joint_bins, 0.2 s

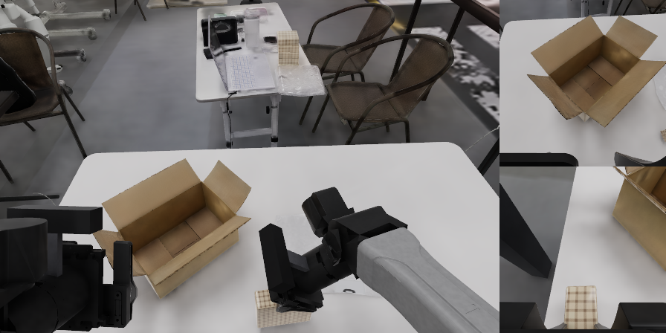R joints 22 122 104 -59 -44 -74, 386 -5 94, -11 70 -71, 98 17 2, 22. L joints 0 73 71 -41 0 0, 337 250 219, 73 0 -68, 0 -100 0, 74. Camera 157 23 655, 72 6 -70, 5 -100 -3

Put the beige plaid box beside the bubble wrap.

128 129 126 130 127 127 74 128 128 128 128 128 128 254
